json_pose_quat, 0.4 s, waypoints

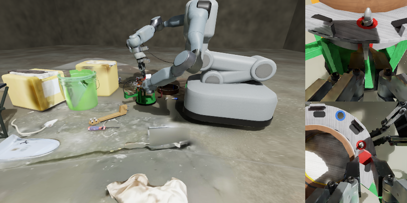R 391 22 265, -25 3 -97, 1 100 2, 16. L 371 29 148, 30 -84 -45, -94 -35 1, 7. Camera 43 1275 603, 20 -89 -40, -98 -22 0
{"right": {"position": [0.391, 0.022, 0.265], "rotation": [0.128, -0.005, -0.992, -0.013], "gripper": 0.016}, "left": {"position": [0.371, 0.029, 0.148], "rotation": [0.302, 0.700, -0.486, 0.428], "gripper": 0.007}}

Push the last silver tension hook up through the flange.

{"right": {"position": [0.378, 0.021, 0.255], "rotation": [0.130, -0.005, -0.991, -0.015], "gripper": 0.000}, "left": {"position": [0.371, 0.029, 0.152], "rotation": [0.303, 0.700, -0.485, 0.428], "gripper": 0.000}}
